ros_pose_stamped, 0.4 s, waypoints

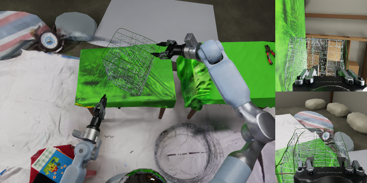R 712 -70 341, 42 74 -53, 88 -47 5, 59. L 506 188 196, 97 -24 -10, 12 4 99, 36. Camera 64 11 1231, 42 1 -91, 0 -100 0
right_pose: {position: {x: 0.7120, y: -0.0703, z: 0.3410}, orientation: {x: -0.742, y: -0.461, z: -0.428, w: 0.232}}
right_gripper: {position: 0.0588}
left_pose: {position: {x: 0.5056, y: 0.1875, z: 0.1957}, orientation: {x: 0.569, y: 0.478, z: 0.394, w: 0.541}}
left_gripper: {position: 0.0356}

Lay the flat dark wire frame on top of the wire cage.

right_pose: {position: {x: 0.6820, y: -0.1327, z: 0.3444}, orientation: {x: -0.739, y: -0.463, z: -0.429, w: 0.234}}
right_gripper: {position: 0.0602}
left_pose: {position: {x: 0.5057, y: 0.1875, z: 0.1954}, orientation: {x: 0.568, y: 0.479, z: 0.394, w: 0.541}}
left_gripper: {position: 0.0361}
